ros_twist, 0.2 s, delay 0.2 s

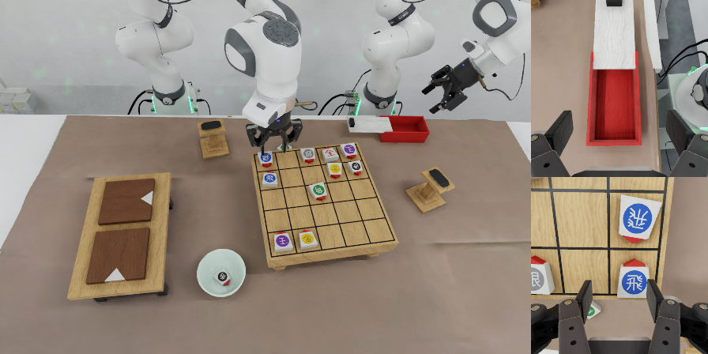R 454 -22 175, 0 0 -100, 16 -99 0, 56. L 219 474 138, 0 -55 -84, -100 1 0, 87. Camera 1052 -54 873, -59 1 -81, 0 100 2

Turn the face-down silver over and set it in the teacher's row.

right_twist: {linear: {x: -0.022, y: 0.097, z: -0.009}, angular: {x: 0.01, y: 0.00, z: 0.05}}
right_gripper: {position: 0.054}
left_twist: {linear: {x: 0.000, y: 0.000, z: 0.000}, angular: {x: 0.00, y: 0.00, z: 0.00}}
left_gripper: {position: 0.088}
